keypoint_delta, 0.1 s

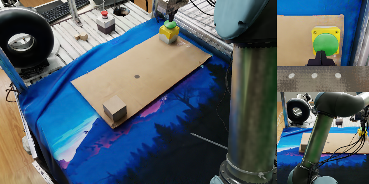R 162 501 804, 0 100 -1, 75 1 66, 0. Camera 629, 2 79 61, 100 -2 0

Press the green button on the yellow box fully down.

R504518507500500502500500502
